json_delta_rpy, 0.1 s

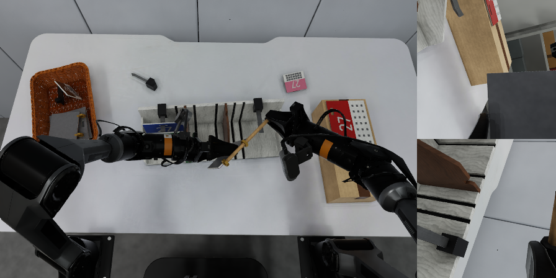R 292 -151 255, 62 67 -41, 29 30 91, 16. L 232 -43 203, 4 -96 -26, -25 -26 93, 88. Camera -5 3 877, 37 -1 -93, 0 -100 1

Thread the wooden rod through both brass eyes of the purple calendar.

{"right": {"position": {"x": -3.0, "y": 2.4, "z": 0.0}, "rotation": {"roll": 0.1, "pitch": -0.2, "yaw": 0.4}, "grip": 0.00}, "left": {"grip": 0.48}}
